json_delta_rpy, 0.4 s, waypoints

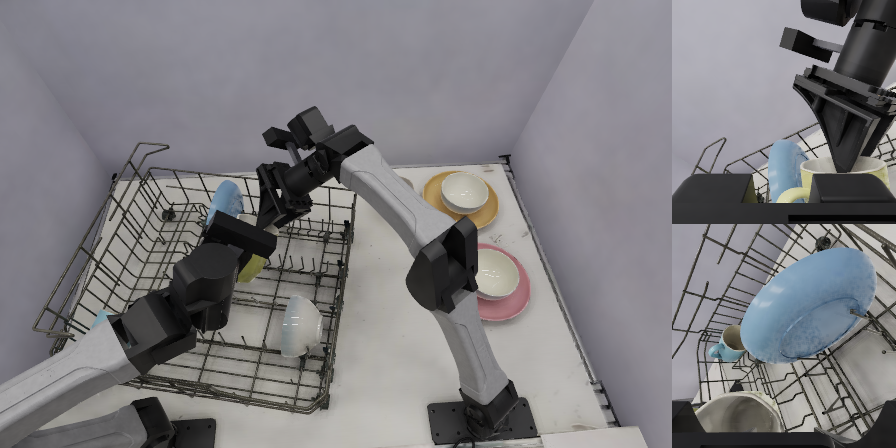R 337 85 213, -9 80 -60, 52 -47 -71, 49. L 278 159 274, 98 -3 -22, -15 -82 -56, 8. Camera -105 -21 844, 57 -3 -82, -6 -100 0

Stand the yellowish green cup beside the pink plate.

{"right": {"position": {"x": -0.5, "y": 0.0, "z": 2.1}, "rotation": {"roll": 0.6, "pitch": -0.3, "yaw": 0.2}, "grip": 0.64}, "left": {"position": {"x": 0.1, "y": 0.2, "z": -0.3}, "rotation": {"roll": -0.2, "pitch": 0.4, "yaw": 0.2}, "grip": 0.00}}
